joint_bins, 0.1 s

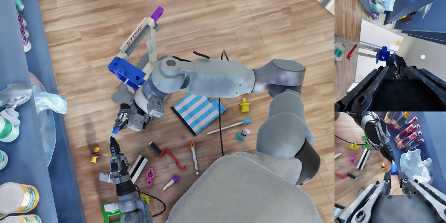R joints -37 45 -10 112 -16 2 -62, 412 -18 354, 19 67 -72, 69 43 58, 17. L joints 87 -77 -10 -92 -107 20 36, 400 20 336, 83 -50 24, 0 43 90, 7. Camera 116 44 1433, 19 -20 -96, -72 -69 0

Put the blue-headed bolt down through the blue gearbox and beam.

128 128 128 128 128 128 128 0 128 128 128 128 128 128 128 45
